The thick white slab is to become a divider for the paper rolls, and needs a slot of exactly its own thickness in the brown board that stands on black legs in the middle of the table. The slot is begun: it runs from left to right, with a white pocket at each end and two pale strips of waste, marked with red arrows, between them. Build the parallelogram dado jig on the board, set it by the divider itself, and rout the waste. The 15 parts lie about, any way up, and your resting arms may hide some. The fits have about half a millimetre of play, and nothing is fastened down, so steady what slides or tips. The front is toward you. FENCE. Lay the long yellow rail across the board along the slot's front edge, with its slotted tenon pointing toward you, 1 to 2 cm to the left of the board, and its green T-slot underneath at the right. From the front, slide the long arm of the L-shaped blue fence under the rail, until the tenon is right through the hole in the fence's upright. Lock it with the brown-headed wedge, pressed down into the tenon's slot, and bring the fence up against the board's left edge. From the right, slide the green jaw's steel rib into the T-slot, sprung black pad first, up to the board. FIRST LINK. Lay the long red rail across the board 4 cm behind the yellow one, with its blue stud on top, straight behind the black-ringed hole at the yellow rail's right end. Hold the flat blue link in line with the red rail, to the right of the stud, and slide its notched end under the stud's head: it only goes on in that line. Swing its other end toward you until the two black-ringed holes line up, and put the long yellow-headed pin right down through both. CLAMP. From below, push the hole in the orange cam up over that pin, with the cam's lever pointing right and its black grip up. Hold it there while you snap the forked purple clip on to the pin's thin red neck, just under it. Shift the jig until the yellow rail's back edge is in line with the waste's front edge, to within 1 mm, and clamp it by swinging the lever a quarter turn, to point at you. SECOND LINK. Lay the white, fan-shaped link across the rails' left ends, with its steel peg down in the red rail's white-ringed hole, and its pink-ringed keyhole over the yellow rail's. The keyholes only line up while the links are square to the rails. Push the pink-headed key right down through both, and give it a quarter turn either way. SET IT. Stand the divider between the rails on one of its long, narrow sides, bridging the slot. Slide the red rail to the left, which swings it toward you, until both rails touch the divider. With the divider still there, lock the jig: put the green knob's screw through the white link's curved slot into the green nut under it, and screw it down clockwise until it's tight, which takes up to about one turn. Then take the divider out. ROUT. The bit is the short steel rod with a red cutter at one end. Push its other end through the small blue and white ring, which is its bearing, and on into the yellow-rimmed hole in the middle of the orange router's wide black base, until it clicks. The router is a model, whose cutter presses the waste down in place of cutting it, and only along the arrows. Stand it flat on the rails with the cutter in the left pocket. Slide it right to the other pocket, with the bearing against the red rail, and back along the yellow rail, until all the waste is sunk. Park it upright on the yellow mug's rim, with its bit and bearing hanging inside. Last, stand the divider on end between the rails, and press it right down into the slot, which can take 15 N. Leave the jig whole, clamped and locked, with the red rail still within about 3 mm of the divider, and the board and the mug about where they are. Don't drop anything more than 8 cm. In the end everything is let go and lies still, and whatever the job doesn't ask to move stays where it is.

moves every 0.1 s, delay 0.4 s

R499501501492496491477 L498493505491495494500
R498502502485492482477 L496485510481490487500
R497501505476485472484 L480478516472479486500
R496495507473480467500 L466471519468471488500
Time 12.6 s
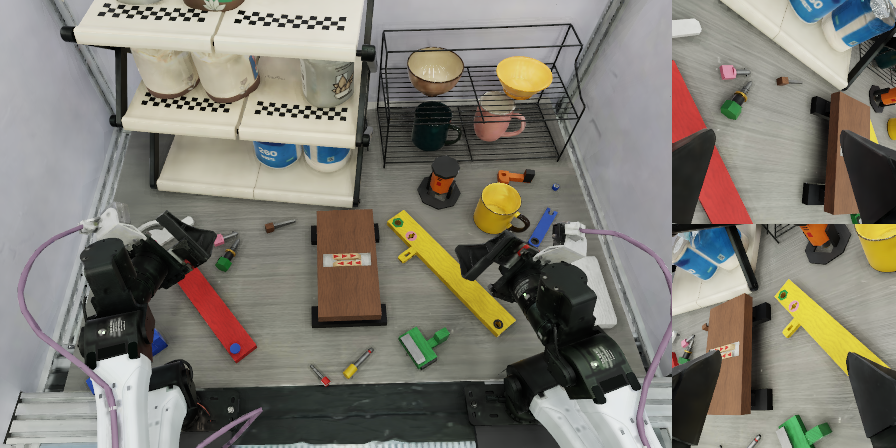C558 R563690350484531594583555496103 L433691356511540591578440516103

R496496509471474465500 L443479507469464499500
R497501509470471465500 L427488492470462508500
R497507510468468467500 L416495473470463516500
R496510510467465469500 L412492460471465520500
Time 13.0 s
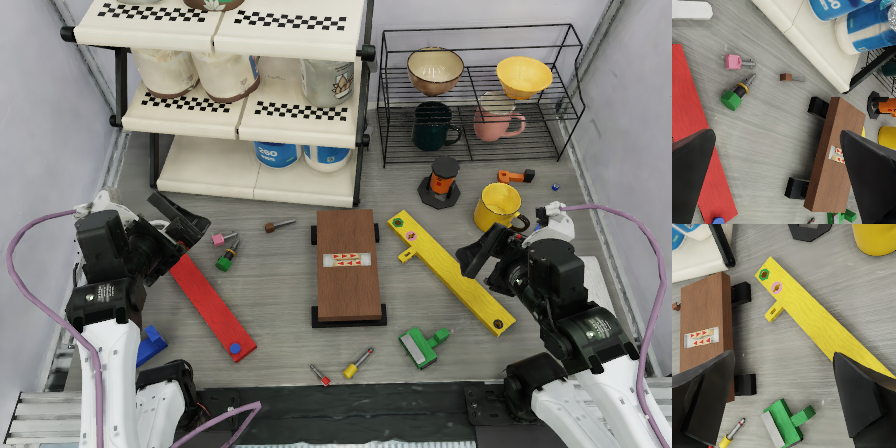C558 R562693352484551585591540493081 L429688360507556583569437536103

R495515512466463473500 L419488453471470521500
R494518512465461476500 L425488448471475521500
R493527512464459480500 L440487449473481518500
R493536512462458483500 L452487453476485515500
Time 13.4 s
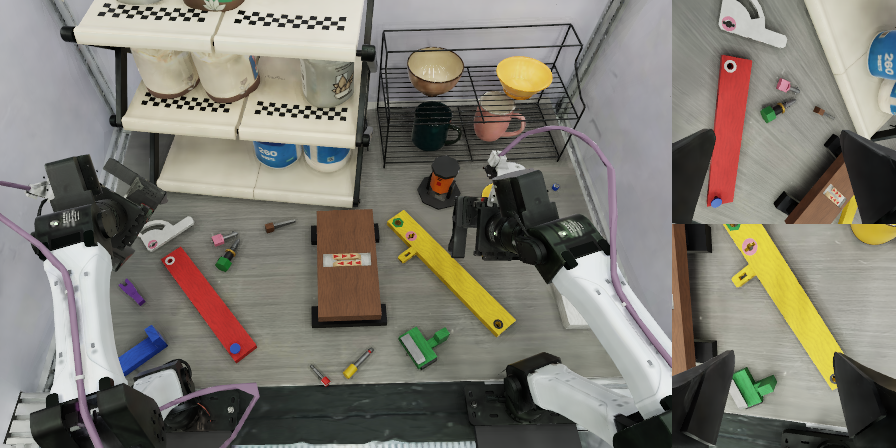C558 R560695359489581558599508508081 L409684362479577560551456574103

R495548503472468489500 L471488466483491510500
R498555496482478494500 L484491477490495507500
R500547490492487499500 L493492486494498505500
R498541495498492501500 L495492490497499504500
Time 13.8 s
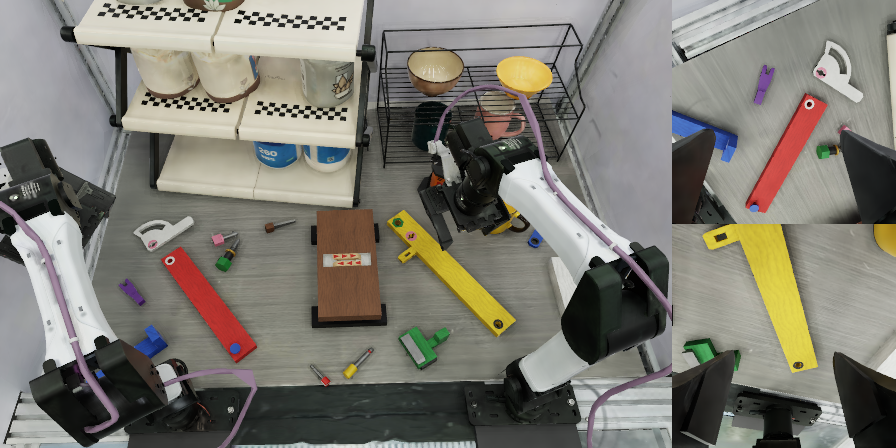C558 R557705368498597522591493540081 L388682351454583531534485593103

R495526501501494502500 L496492492498499503500
R495514503502496502500 L496492493499499503500
R495503503502496502500 L497492495
R495499501501497502500 L497493497
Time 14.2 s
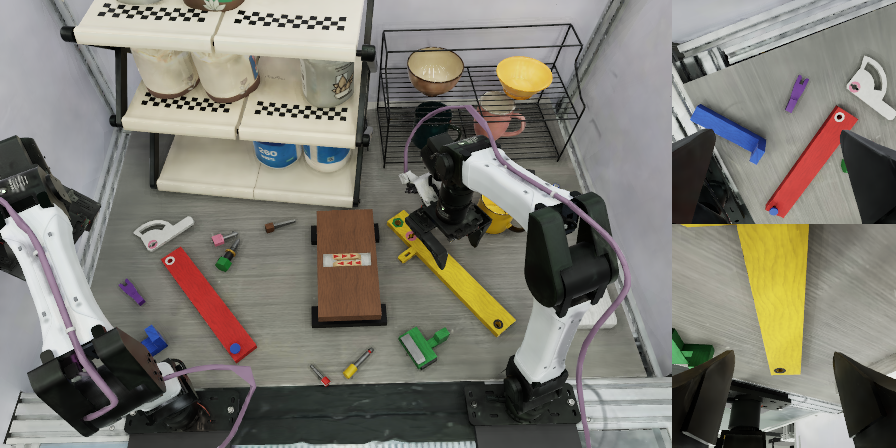C558 R557722367504600500581497558081 L383681345448583520530496595103

R497499497499497501500 L499495498
R497499496498497501500 L500497499
R498499495498497500500 L500498499
R498499495
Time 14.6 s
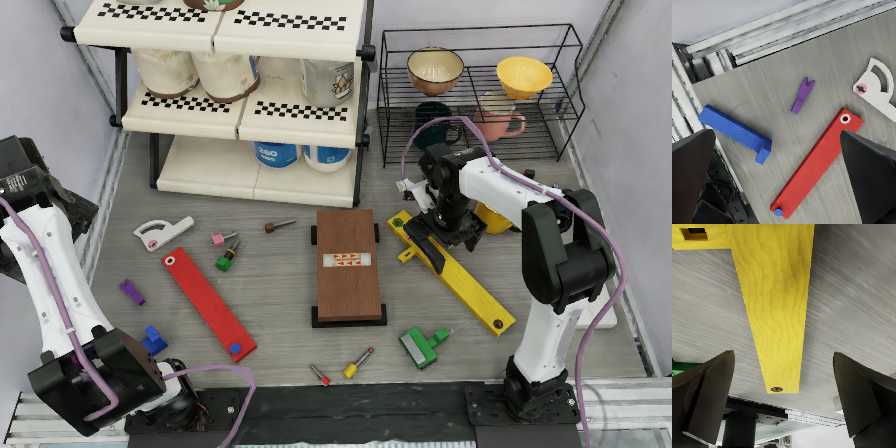C558 R557727368503600503580496560081 L383680344447583518530498595103

R499499496
R501499497
R501499498
R501499499
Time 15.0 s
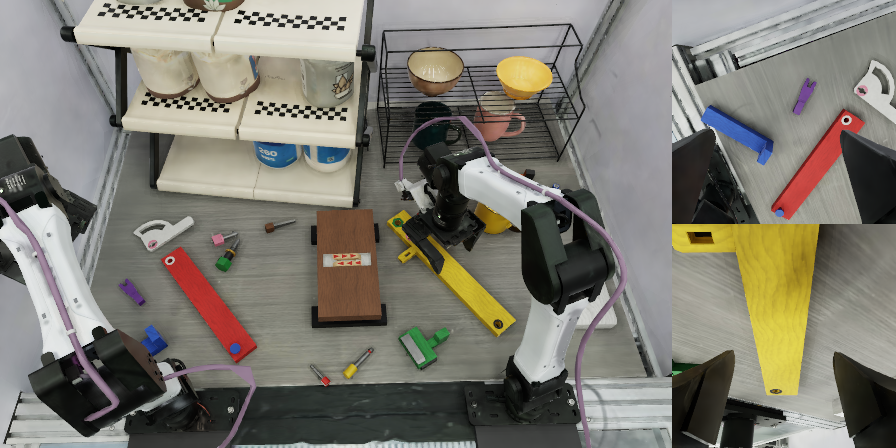C558 R556727368502600503579497561081 L382680343446582518529499596103

hold
hold
hold
hold
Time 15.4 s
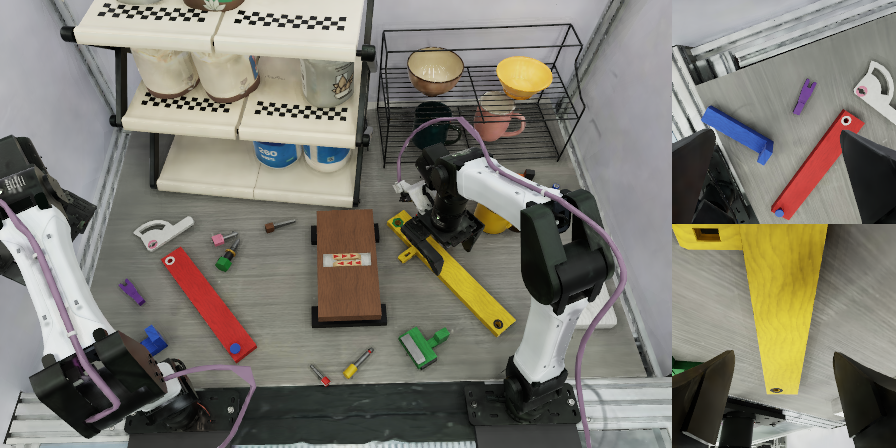C558 R555727367502600502578497562081 L382679343446582518529499596103

R500499502
hold
R500499502
hold
R500508501501501501486
R500515501501501501486
R500517500500501501490
R500521499
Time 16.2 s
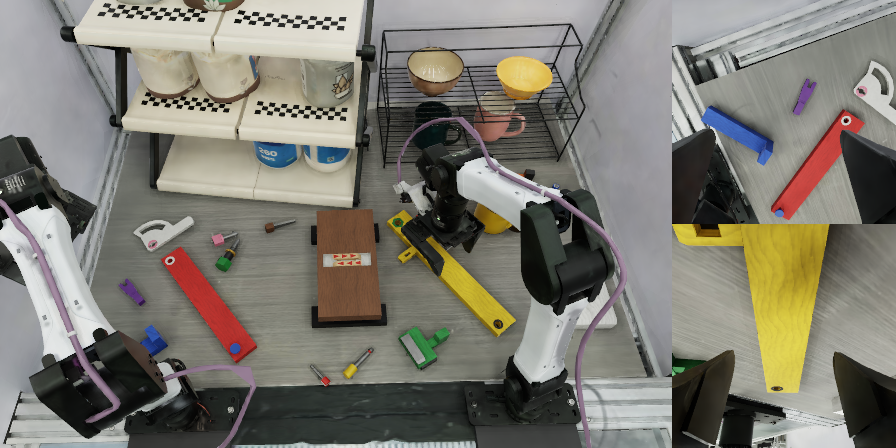C558 R556727367502600501578497562081 L382679343446582518529498596103

R500520499
R500519499
R500517499
R500516500
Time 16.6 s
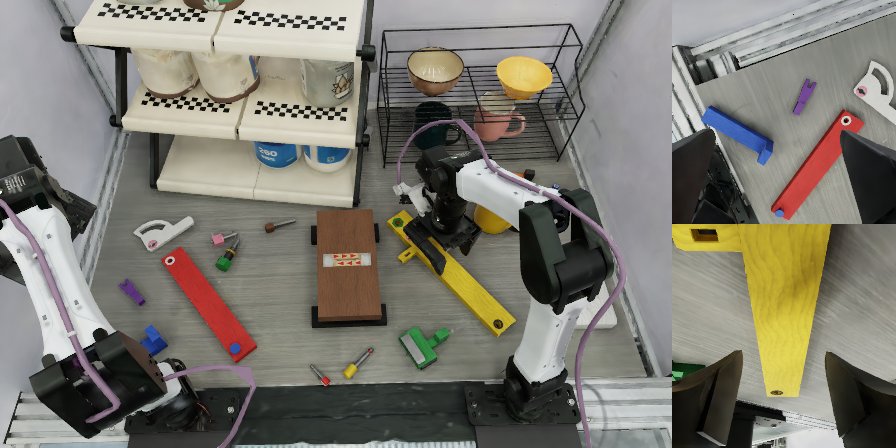C558 R556729367502600502578497562067 L382679343446582518529498596103

R500516500
R501516499
R501515498
R501511498
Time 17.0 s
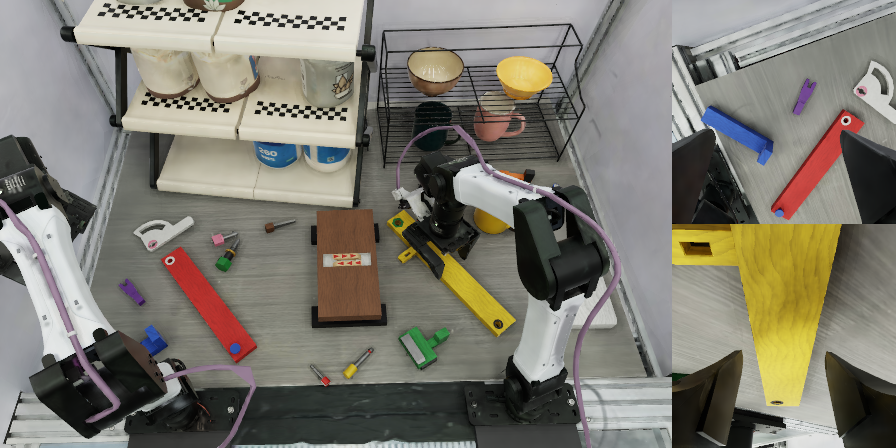C558 R556733367502600501578498562067 L382679343446582518529498596103

R501509499
R501507499
R501507498
R501506497
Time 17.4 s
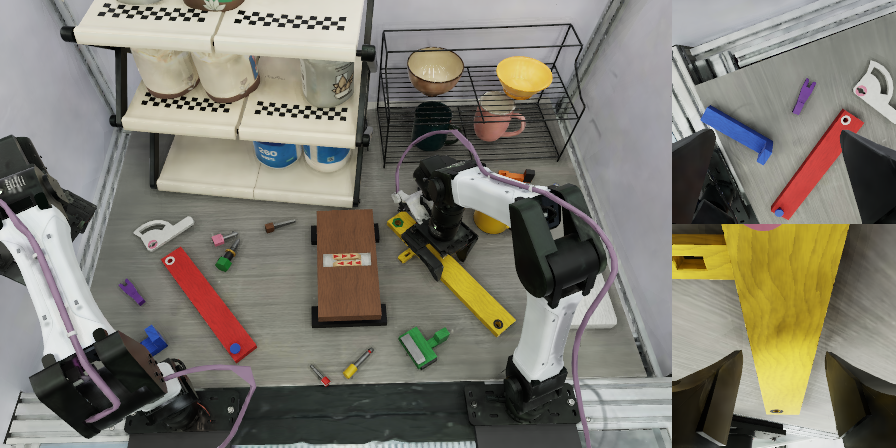C558 R555736367502600501578498562067 L382679343446582518529498596103

R501506497
R501505497
R501503499
hold
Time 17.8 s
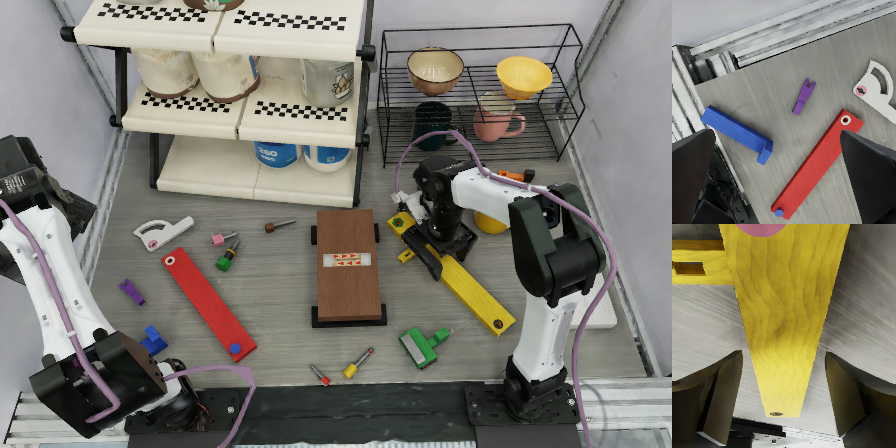C558 R555736367502600502578497562067 L382679343446582518529498596103

hold
hold
R500500499500500500460
R500500499500500500460
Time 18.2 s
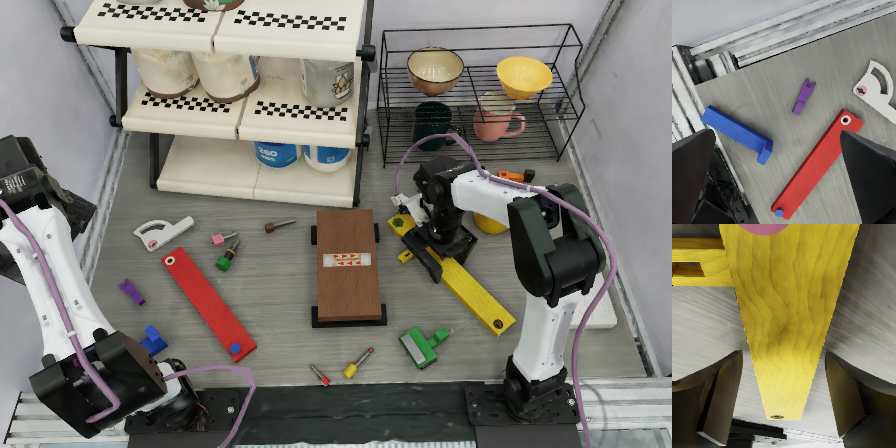C558 R555738367502600501578498562067 L382679343446582518529498596103

R500500499500500500460
R500500499500500500460
R500500499500500500460
R500500499500500500460
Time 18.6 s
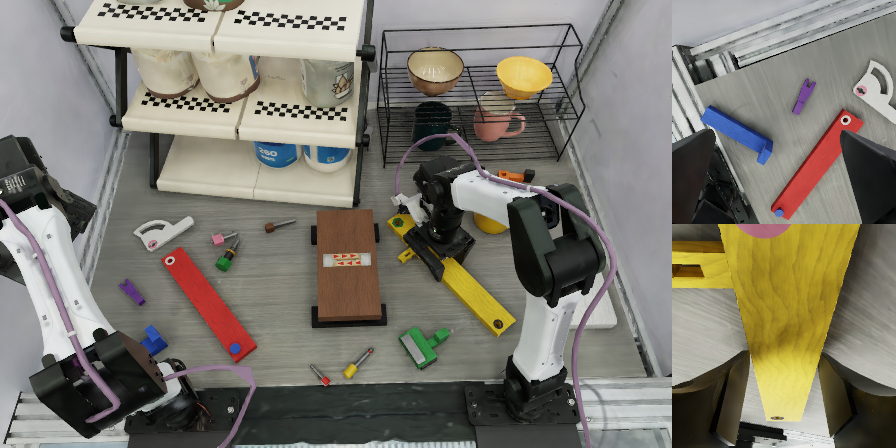C558 R555738367501600502578498562053 L382679343446582518529498596103

hold
hold
hold
hold
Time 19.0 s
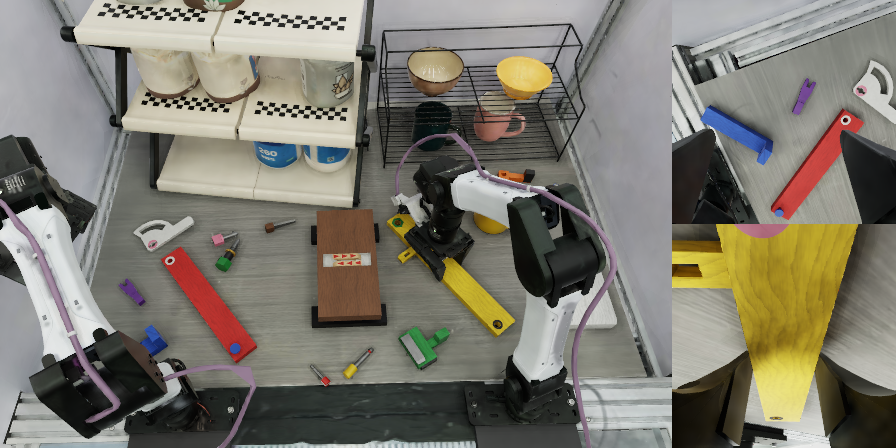C558 R555738367501600502578498562050 L382679343446582518529498596103

R499481501503500501490
R498463503505500502490
R497438508507500502490
R495415514510500503490
R493399520514500504490
R493394519516500505490
R497399507513499504490
R499404498511499503490
R490408489511492502490
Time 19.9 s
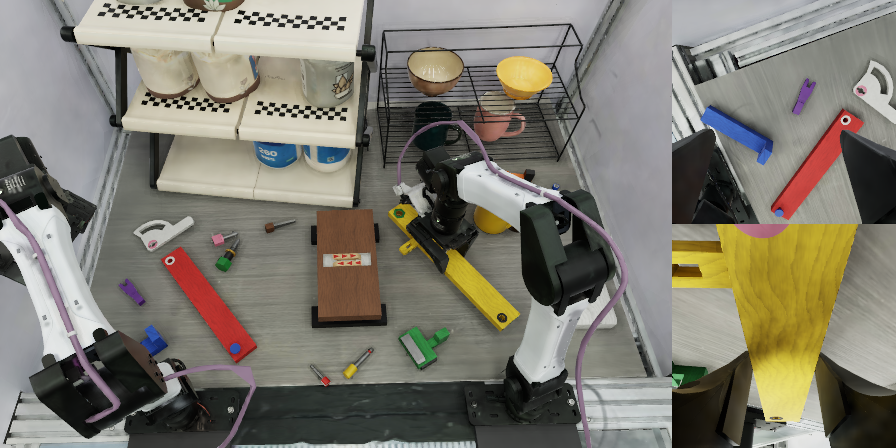C558 R555725369500600505578497562050 L382679343446582518529498596103

R481409483512486502490
R458419479514474502490
R443430477515465501490
R431454477514460499490
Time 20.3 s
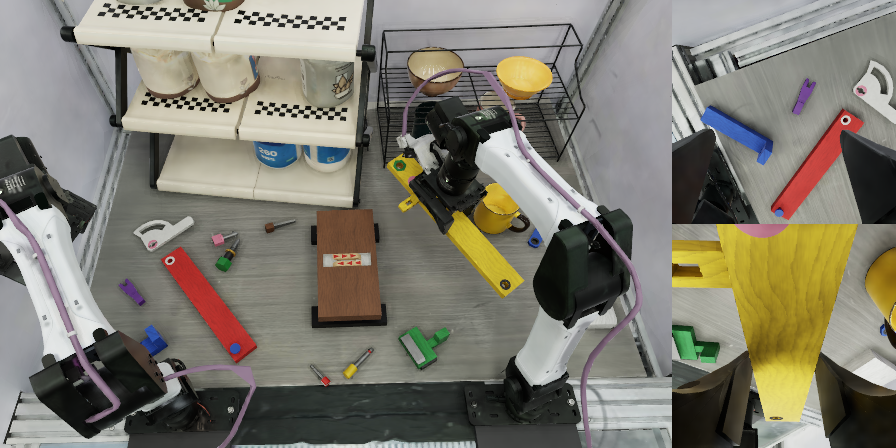C558 R552699374494598519579493561050 L382679343446582518529498596103

R425472479512457498490
R424494481509459496490
R423503482508460495490
R430517481505464493490
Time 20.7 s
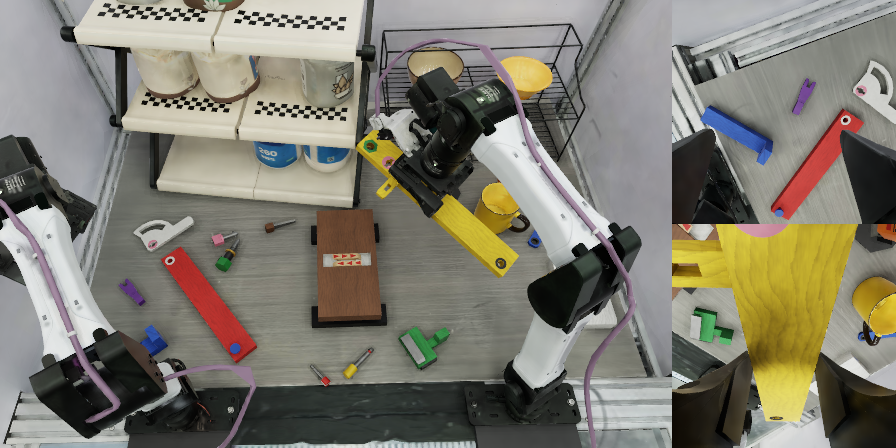C558 R537677369484595528562488578050 L382679343446582518529498596103

R435526482502467492490
R458545489496477487490
R477559498492486484490
R494565503491493484490
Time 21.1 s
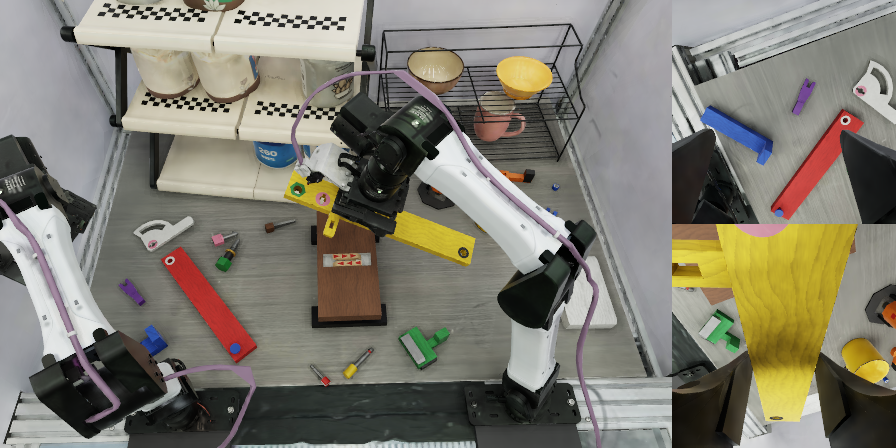C558 R513679358477595521523485596050 L382679343446582518529498596103

R502566503491496485490
R502554503496498492490
R498543505
R495522507503498503490
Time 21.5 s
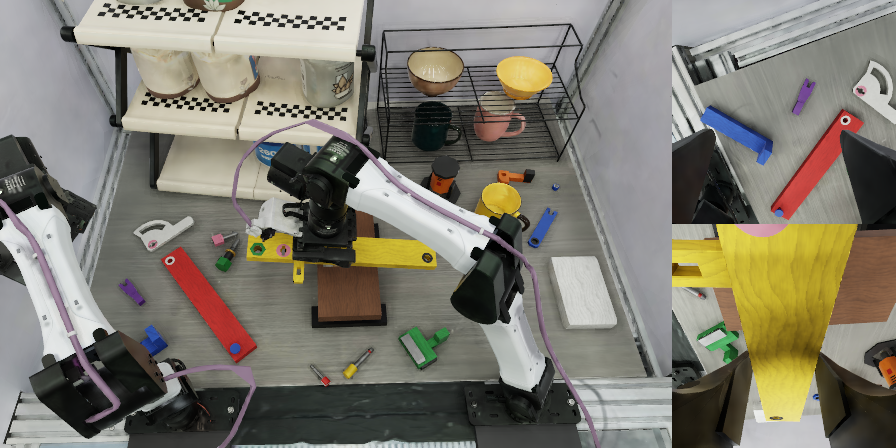C558 R500697352490599508498492600050 L382679343446582518529498596103

R492504509504498506490
R490491510505499507490
R492490509504499506490
R494490508504499505490
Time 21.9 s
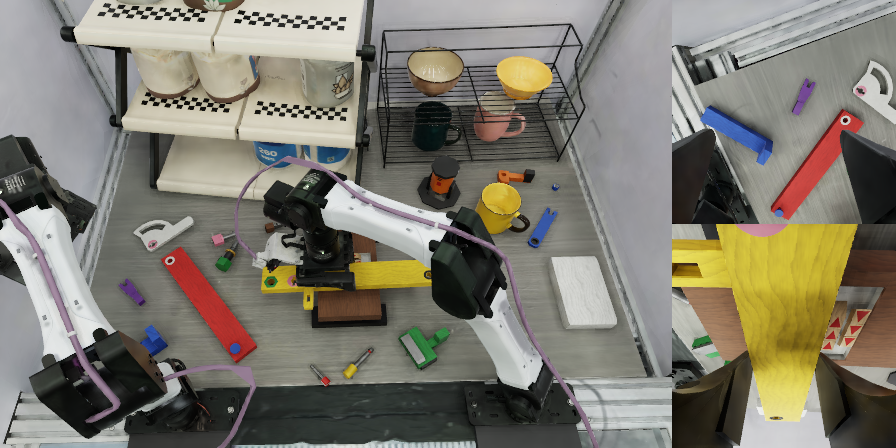C558 R503717350505600498496502600050 L382679343446582518529498596103

R495489507504499505490
R496490507503499504490
R496490507503499504490
R498490505502499503490
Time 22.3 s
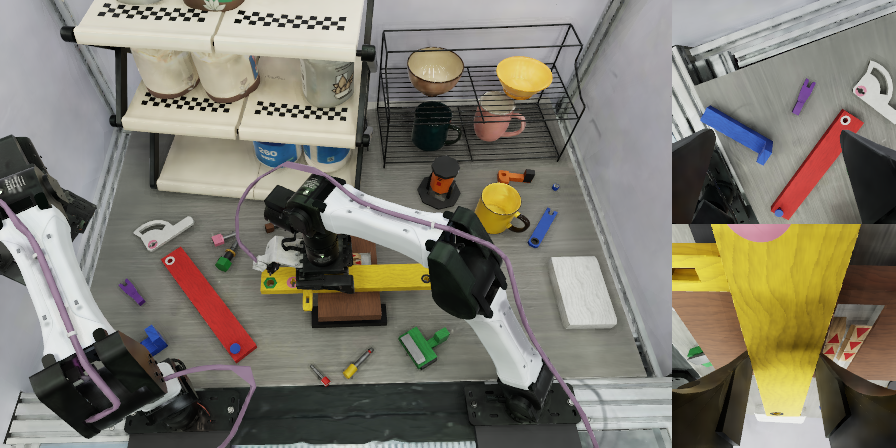C558 R502719351504600499496501600050 L382679343446582518529498596103

R499491502
R500492500
R500494499
R500496499
